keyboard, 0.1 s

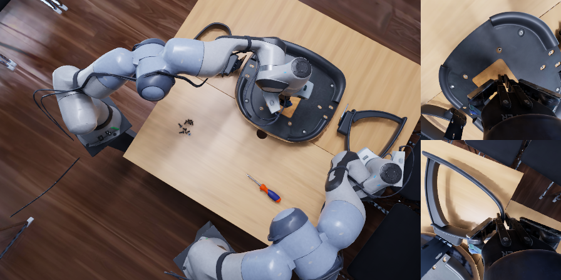R 665 1283 79, 24 96 13, -6 15 -99, 19. L 294 1235 370, 1 100 1, -40 -1 92, 13. Camera 1347, 0 99 15, 100 0 0

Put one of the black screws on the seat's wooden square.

R> f4 x19 L> f3 x13
